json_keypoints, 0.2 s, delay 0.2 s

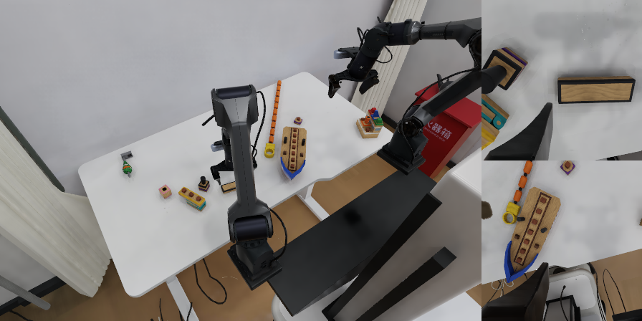R 221 -260 300, 18 3 -98, -32 -94 -9, 114. L 292 155 65, 0 -1 -100, -26 -96 1, 107. Camera -257 508 932, 53 -37 -77, -57 -82 0
{"right": {"points": [200.0, -263.3, 418.2, 242.6, -196.4, 306.0, 199.6, -322.8, 294.3]}, "left": {"points": [291.7, 156.0, 185.1, 275.4, 94.0, 65.6, 308.8, 216.2, 64.7]}}

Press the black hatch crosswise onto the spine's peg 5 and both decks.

{"right": {"points": [200.1, -263.1, 418.4, 242.9, -195.8, 306.2, 199.8, -323.0, 294.5]}, "left": {"points": [290.4, 157.6, 154.5, 274.6, 95.4, 34.9, 307.6, 217.6, 34.1]}}
